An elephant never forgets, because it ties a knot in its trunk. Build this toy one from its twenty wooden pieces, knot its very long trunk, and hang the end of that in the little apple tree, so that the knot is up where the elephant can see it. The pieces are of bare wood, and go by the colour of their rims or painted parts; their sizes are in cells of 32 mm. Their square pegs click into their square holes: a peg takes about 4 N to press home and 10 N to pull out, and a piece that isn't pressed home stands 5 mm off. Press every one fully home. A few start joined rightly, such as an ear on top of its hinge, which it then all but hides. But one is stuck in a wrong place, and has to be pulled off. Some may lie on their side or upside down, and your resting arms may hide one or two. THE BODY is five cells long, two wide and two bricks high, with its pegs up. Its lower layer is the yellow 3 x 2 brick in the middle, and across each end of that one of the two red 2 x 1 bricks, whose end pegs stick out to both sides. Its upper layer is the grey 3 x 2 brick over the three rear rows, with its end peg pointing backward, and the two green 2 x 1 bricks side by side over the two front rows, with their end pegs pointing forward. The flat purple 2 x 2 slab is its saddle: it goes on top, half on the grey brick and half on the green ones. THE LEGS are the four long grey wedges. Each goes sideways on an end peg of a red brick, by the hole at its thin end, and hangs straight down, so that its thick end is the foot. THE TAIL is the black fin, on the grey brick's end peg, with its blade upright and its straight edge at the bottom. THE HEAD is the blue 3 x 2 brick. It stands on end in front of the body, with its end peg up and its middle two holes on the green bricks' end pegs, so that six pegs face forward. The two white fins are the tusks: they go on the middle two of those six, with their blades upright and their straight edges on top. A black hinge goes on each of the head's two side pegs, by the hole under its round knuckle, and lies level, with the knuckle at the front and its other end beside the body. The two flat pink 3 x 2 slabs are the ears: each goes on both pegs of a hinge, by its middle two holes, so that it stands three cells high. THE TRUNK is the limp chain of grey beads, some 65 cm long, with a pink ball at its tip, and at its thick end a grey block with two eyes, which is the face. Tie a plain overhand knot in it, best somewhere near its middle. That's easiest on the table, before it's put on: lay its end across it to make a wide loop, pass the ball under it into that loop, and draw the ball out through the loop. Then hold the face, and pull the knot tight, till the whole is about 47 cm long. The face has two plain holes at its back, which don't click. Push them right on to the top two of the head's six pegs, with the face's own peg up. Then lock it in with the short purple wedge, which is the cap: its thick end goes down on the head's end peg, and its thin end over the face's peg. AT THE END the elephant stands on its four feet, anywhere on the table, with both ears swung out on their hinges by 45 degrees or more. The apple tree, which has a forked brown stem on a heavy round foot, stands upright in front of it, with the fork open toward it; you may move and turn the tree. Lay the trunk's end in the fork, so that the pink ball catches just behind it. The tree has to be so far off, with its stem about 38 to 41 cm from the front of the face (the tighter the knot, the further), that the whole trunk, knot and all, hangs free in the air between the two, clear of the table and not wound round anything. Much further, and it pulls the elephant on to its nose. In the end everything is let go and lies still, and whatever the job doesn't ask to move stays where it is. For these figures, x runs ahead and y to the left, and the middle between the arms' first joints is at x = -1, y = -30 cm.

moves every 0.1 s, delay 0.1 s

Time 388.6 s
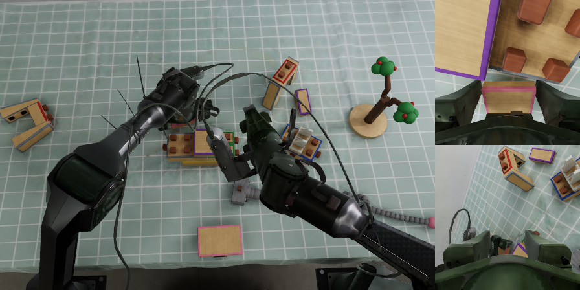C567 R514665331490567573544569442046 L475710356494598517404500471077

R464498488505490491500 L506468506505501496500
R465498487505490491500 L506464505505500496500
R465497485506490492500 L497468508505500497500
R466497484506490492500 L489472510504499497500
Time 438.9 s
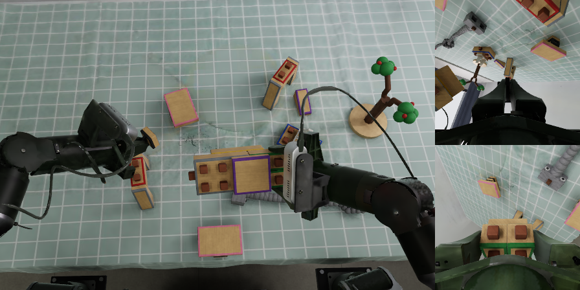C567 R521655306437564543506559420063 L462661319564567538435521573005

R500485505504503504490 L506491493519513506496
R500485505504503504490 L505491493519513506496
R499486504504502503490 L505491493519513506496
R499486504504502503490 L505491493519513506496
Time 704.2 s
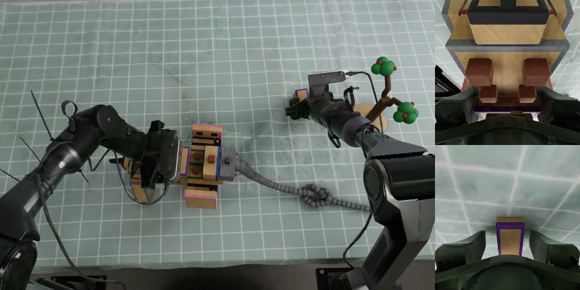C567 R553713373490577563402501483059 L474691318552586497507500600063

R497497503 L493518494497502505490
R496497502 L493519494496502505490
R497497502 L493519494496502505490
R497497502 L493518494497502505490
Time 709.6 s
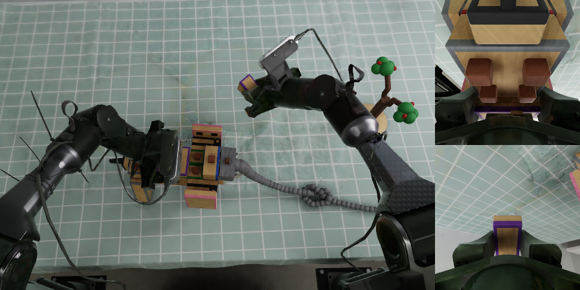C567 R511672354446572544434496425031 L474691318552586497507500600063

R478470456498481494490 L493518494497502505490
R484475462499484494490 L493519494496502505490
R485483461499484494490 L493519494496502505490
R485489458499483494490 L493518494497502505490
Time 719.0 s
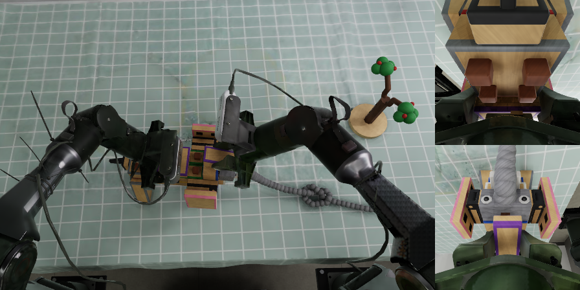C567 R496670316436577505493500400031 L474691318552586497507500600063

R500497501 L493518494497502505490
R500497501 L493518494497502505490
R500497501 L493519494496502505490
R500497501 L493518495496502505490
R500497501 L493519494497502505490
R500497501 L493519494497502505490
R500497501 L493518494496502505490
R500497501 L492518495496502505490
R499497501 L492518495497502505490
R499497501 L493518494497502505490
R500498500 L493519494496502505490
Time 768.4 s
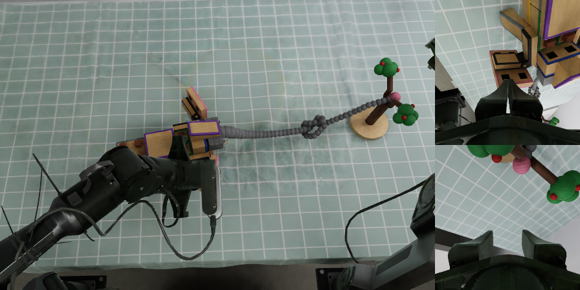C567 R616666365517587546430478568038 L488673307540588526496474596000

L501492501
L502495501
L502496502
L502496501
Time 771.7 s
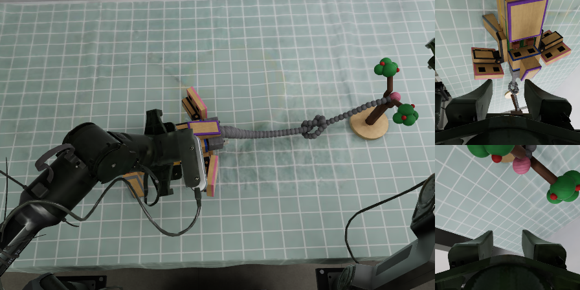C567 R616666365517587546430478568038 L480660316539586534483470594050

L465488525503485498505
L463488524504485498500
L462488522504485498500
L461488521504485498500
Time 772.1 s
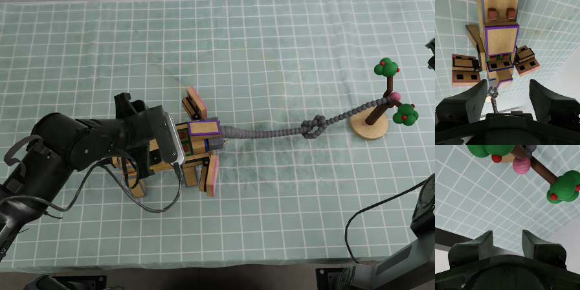C567 R616666365517587546430478568038 L466655325534583545465467588059

L461488519504485498500
L460487517505485498500
L461487516505485498500
L474491511504490499500
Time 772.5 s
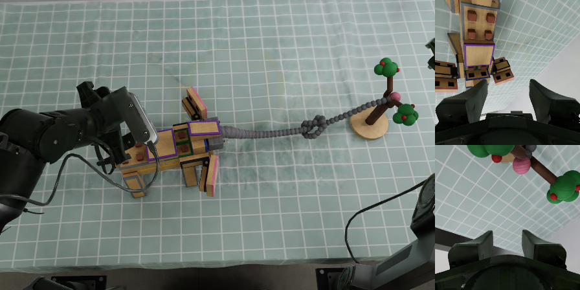C567 R616666365517587546430478568038 L452652330526580553450464579059

L477492509504491499500
L477491508504491499500
L475491508504491499500
L478492507504492499500
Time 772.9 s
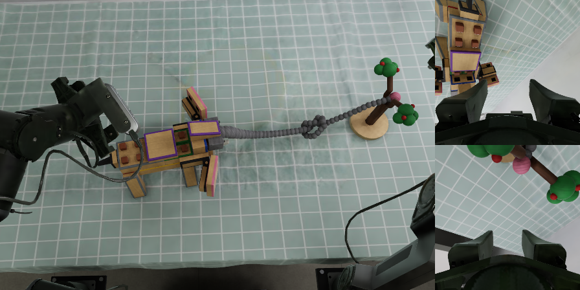C567 R616666365517587546430478568038 L446650332522579557444463574059

L483493506504493499500
L487494505503495499500
L490495505503496499500
L491496504502496500500
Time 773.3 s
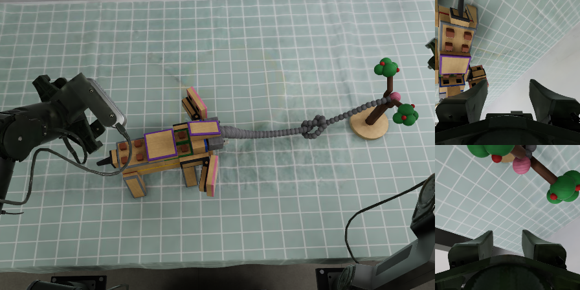C567 R616666365517587546430478568038 L439648333518578560438461568059

L492495504503496499500
L491495504503496499500
L490495504503496499500
L493496503502497500500
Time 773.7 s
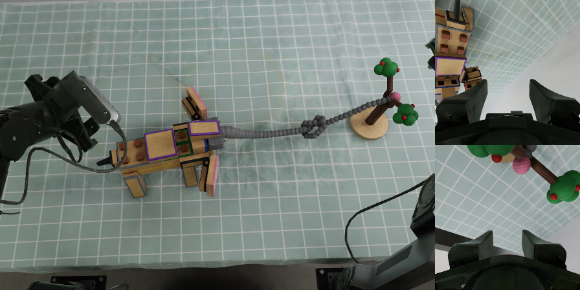C567 R616666365517587546430478568038 L437647333516577562436461566059

L497497503
L499498502
L499498502
L499498502
L499498502
L499498502
L499498502
L498498502
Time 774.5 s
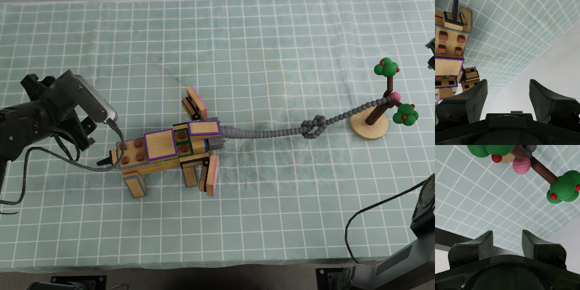C567 R616666365517587546430478568038 L436647333516577562435460565059

L498498502
hold
hold
hold
R494498502500499499540
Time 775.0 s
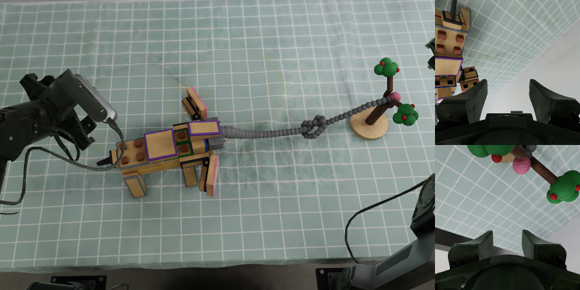C567 R616666365517587546430478568038 L436647334515576563435460565059

R487496505500498499540
R475493510500497499535
R466490513500496499515
R465490511500496499505
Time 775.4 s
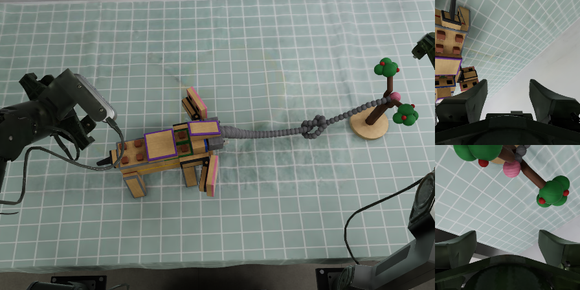C567 R610664367517587547427479565085 L436647334515576563435460564059

R463490509499496499500
R462490507499496499500
R461489507499496498500
R460489505500496498500
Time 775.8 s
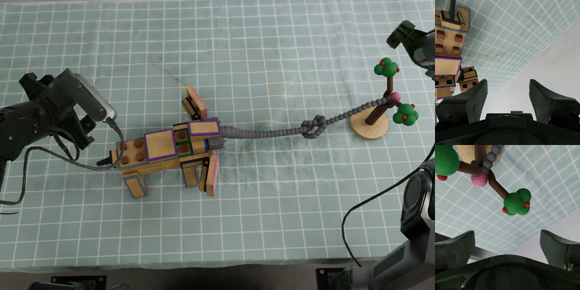C567 R596660372516586549422480559088 L436647334515576563435460564059

R459489504500496499500
R460489503500496499500
R459492500499496499500
R459494497499496498500
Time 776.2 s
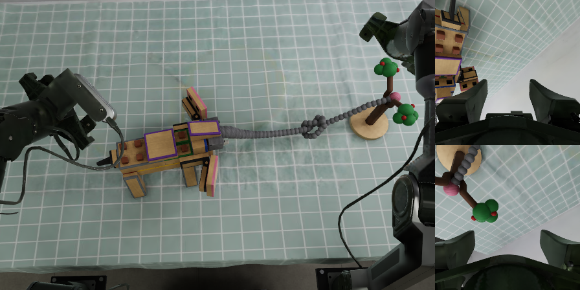C567 R583657374514585551419481555088 L436647334515576563435460564059

R460496495499496498500
R460499492498495498500
R460503488497495498500
R460507486496494498500
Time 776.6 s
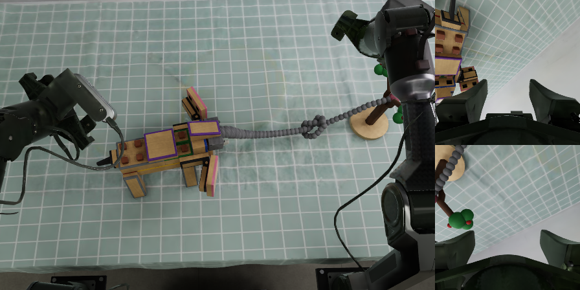C567 R568654373513584553414482549088 L436647334515576563435460564059

R461509483496494497500
R461509482496494497500
R462509481497494497500
R463509479497494497500
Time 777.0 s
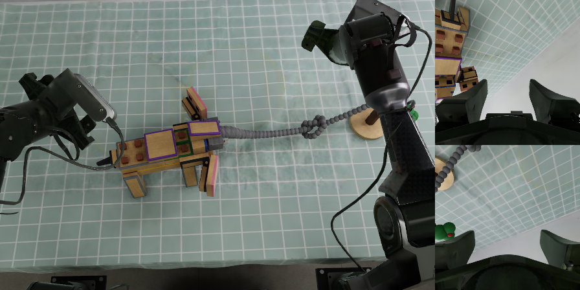C567 R552655368510584553409486540088 L436647334515576563435460564059

R464509478497494497500
R465508478498494497500
R465507477498494496500
R466507475498493496500
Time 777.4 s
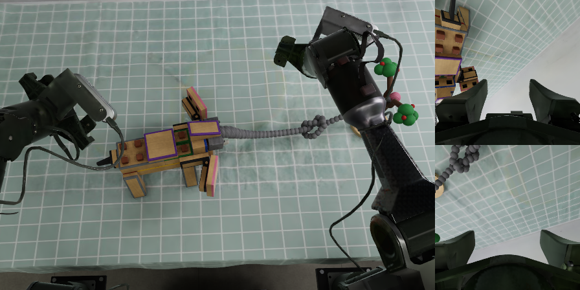C567 R539656361507584554406488531088 L436647334515576563435460564059

R467508475498493496500
R469508472499493496500
R470508471499493496500
R471508471499493496500
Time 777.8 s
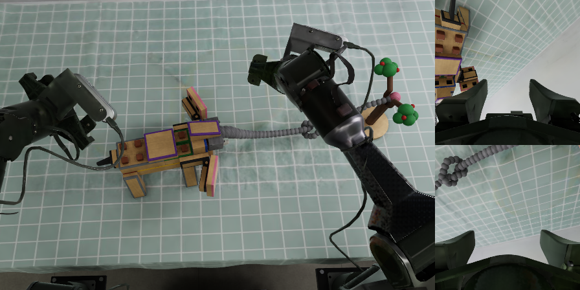C567 R528657353505583555403491522088 L436647334515576563435460564059

R472507470500493496500
R473507468500493496500
R474507468500492495500
R475507467501492495500
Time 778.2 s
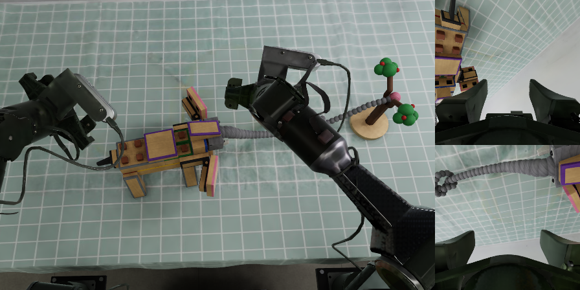C567 R517657343501582557401493511088 L436647334515576563435460564059

R477507465501492495500
R479507465501492496500
R480509465502492496500
R479511466503491496500
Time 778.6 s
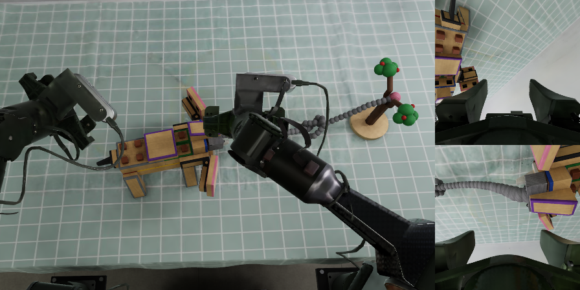C567 R507658332496580559400496499088 L436647334515576563435460564059

R482512471503492496500
R483516481503492497500
R485518489503493498500
R487519494502494499500
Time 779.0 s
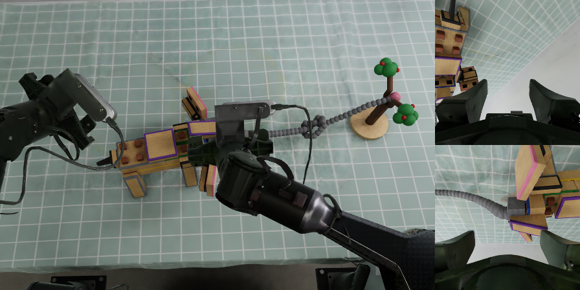C567 R499662322491578562401499486088 L436647334515576563435460564059

R490517496502496499500
R492516496501497499500
R495515497501498498500
R497515499500498497500
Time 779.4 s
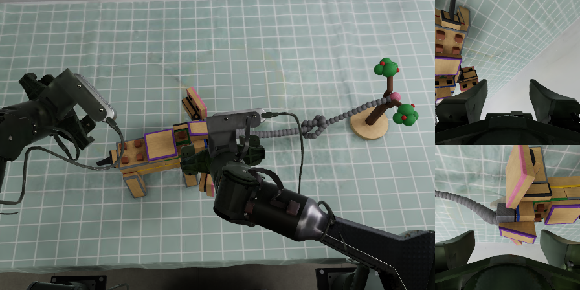C567 R496664321486576563402497481088 L436647334515576563435460564059

R497515500500498497500
R497517500500498497500
R497518499500499497500
R497518499499499497500
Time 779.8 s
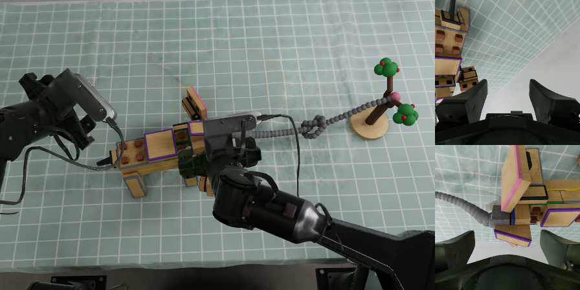C567 R494666320484575564402498479088 L436647334515576563435460564059

R498515499499499497500
R500513500499500497500
R502511500499500497500
R503511500499500497500
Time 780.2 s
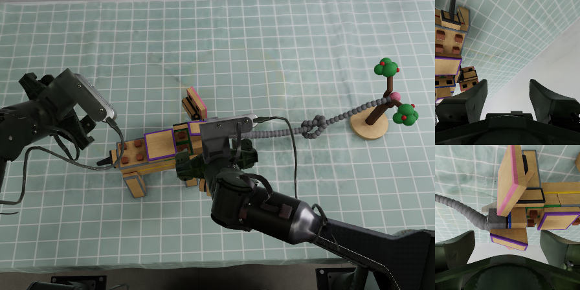C567 R493667320483575564403497478088 L436647334515576563435460564059

R503511500499500497500
R503510500499501497500
R503510500499501497500
R503510500499501497500
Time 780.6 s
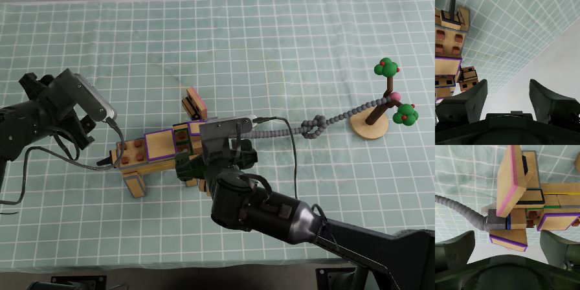C567 R493668320483576563403497477088 L436647334515576563435460564060

R503510500499501497500
R503509500499501497500
R503510500499501496500
R503510500499501496500
R503509500499501497500
R504509501499501497500
R504509501499501497500
R504509500499501497500
R503509500499501497500
R503509500499501497500
R504509500499501497500
R504509501499501497500
R504509501499501497500
R504509500499501497500
R503509500499501497500
R503509500499501497500
R503509500499501497500
R504509500499501497500
R504509501499501497500
R504508500499501497500
R503507500
R503507500
R503507500
R504507501
R504507501
R503506500
R503505500
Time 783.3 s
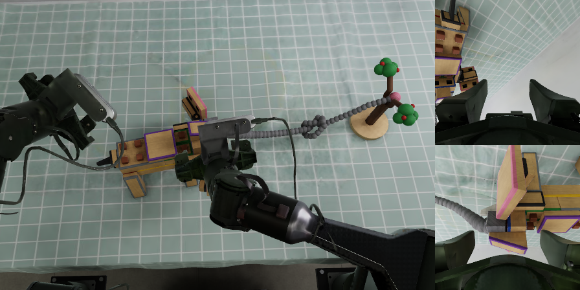C567 R493669320484576563403498477088 L436647334515576563435460564060

R503505500
R503505500
R503505500
R504505500
R504505500
R503504500
R503504500
R503503500
R503503500
R503503500
R502503500
R502503500
R502503500
R502503500
R502503500
R502502500
R502502500
R502502500
R501505502
R500508505
R500512509
R499513511
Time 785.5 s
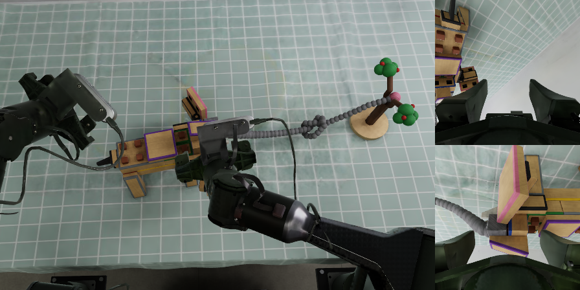C567 R493672321486577563403500478088 L436647334515576563435460564060

R498513511
R498510509
R498508508
R498507507
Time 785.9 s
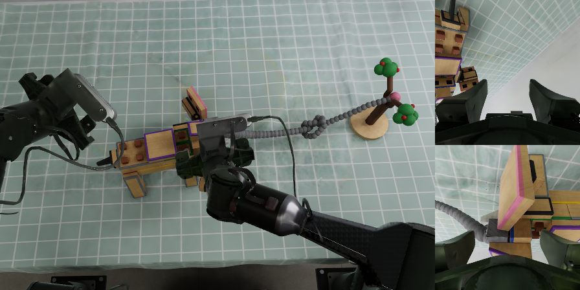C567 R493675324486577563403501478088 L436647334515576563435460564060

R498507507
R498507507
R499506506
R499505505
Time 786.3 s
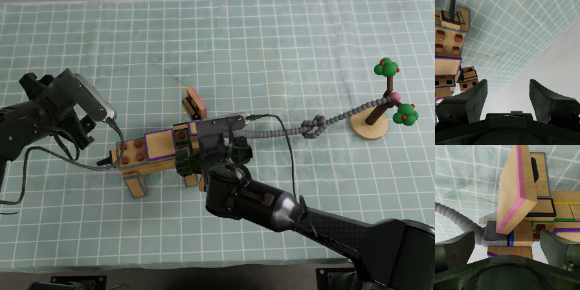C567 R492677325486577563403501478088 L436647334515576563435460564060

R499503504
R499502503
R500501502
hold
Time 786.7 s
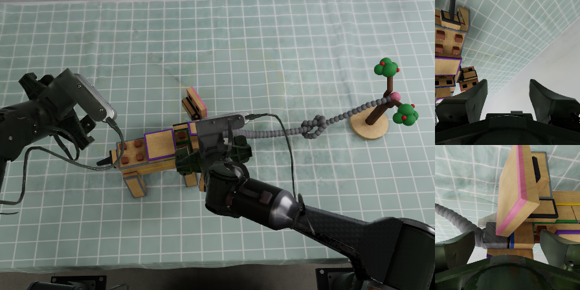C567 R492678326486577563403501478088 L436647334515576563435460564060

R500501502501500501495
R500501502501500501495
R499500501500500501494
R499500501500500501494
R499500501500500501494
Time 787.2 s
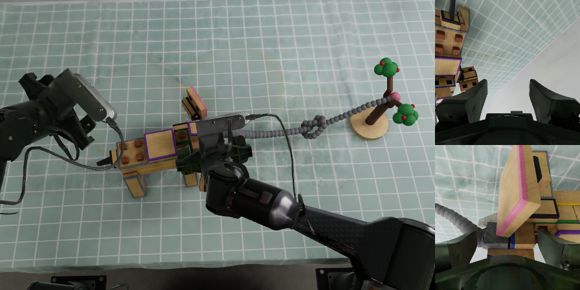C567 R492678326486576563402501478081 L436647334515576563435460564060

R499500501500500501494
R499500501500500501494
R499500501500500501494
R499500501500500501494
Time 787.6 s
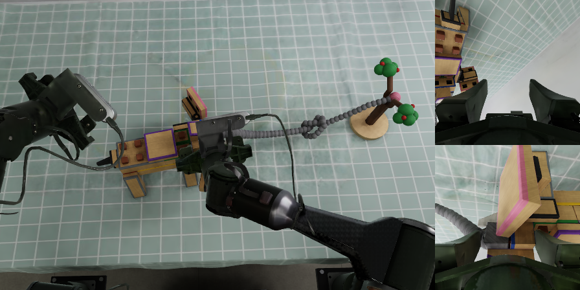C567 R492678326486576563403501478071 L436647334515576563435460564060

R500500501500500501494
R500500501500500500494
R500500501500500500494
R501500501500500501495
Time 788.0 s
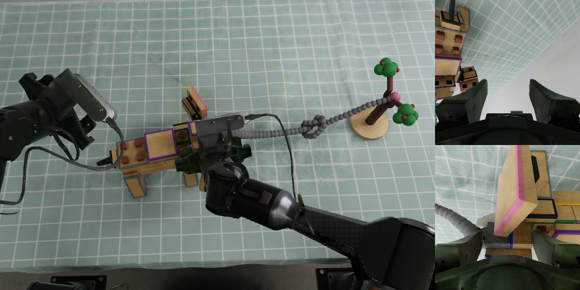C567 R492678326486576563403501477067 L436647334515576563435460564060

R500500500500500501507
hold
hold
hold
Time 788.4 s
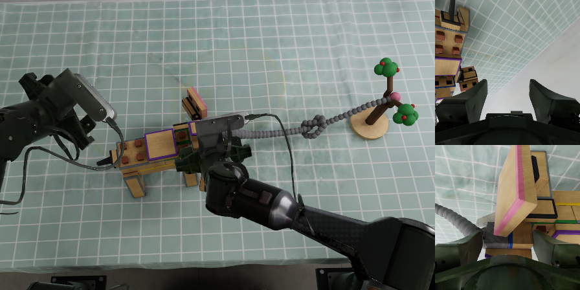C567 R492678326486576563403501477067 L436647334515576563435460564060

hold
R500500500500500501504
hold
hold
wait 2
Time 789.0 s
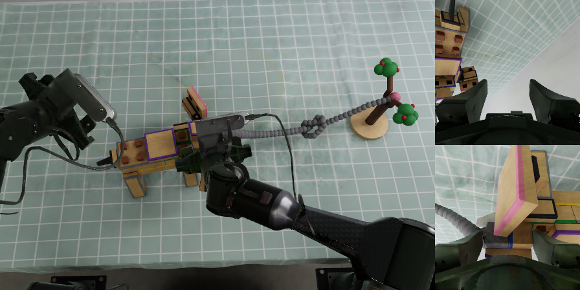C567 R492678326485576563403500477067 L436647334515576563435460564060

hold
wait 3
R500500501499501500522
R500500500499501500522
R500500500500500499512
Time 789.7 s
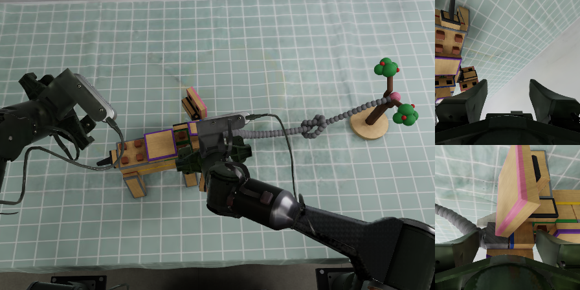C567 R492678327485576563402499478082 L436647334515576563435460564060

hold
hold
hold
hold
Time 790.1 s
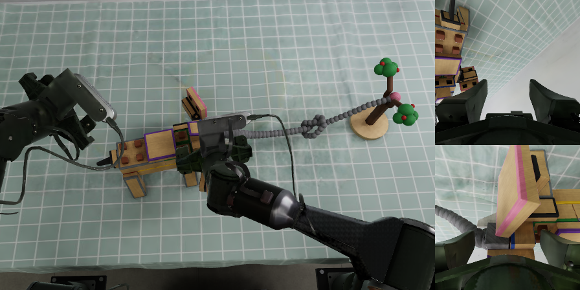C567 R492678327485576563402499479088 L436647334515576563435460564060

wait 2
R500499500
R501494496
R501489492
R505479487500501501500
R510469484
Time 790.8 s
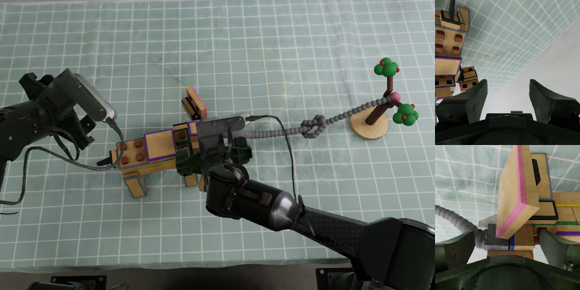C567 R492677325487577563402501478088 L436647334515576563435460564060

R521466491500505504500
R530469499500508505500
R528477502499508505500
R533481506499509505500
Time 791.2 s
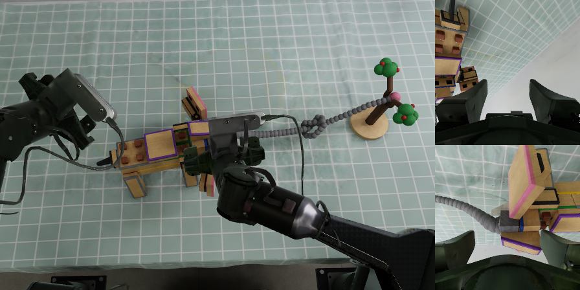C567 R498669323487576564402497483088 L436647334515576563435460564060

R537484507499510505500
R542485509499511505500
R544486507500512505500
R545486504500512506500
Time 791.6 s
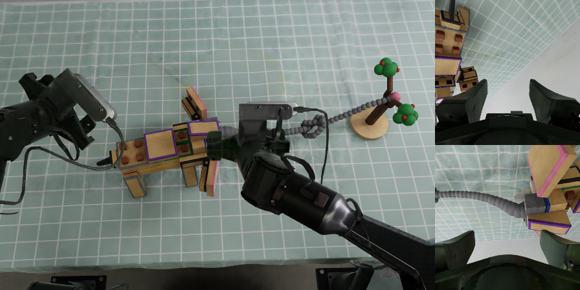C567 R512662328491575565400492496088 L436647334515576563435460564060

R545487503500512506500
R545487501500512506500
R545488498500511506500
R544488496500511506500
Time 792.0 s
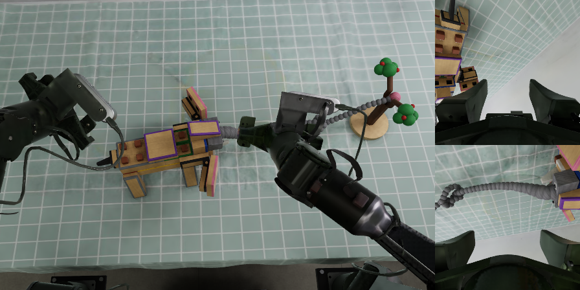C567 R524658330495574567401486508088 L436647334515576563435460564060

R544489494501512506500
R544490492501512506500
R543490491501512507500
R543491488502512507500
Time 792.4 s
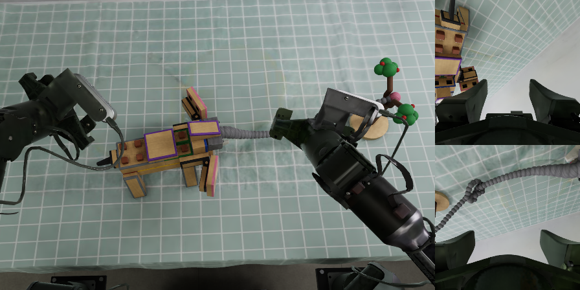C567 R541654329500573568405478523088 L436647334515576563435460564060

R542491485502512507500
R540492484503512506500
R526495488502508504500
R522496487502507504500
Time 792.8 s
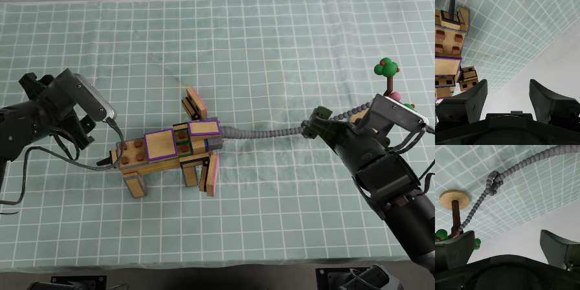C567 R552651326504571570410471534088 L436647334515576563435460564060

R521497487502507504500
R521497486502507504500
R518497487502506503500
R515498489501505503500
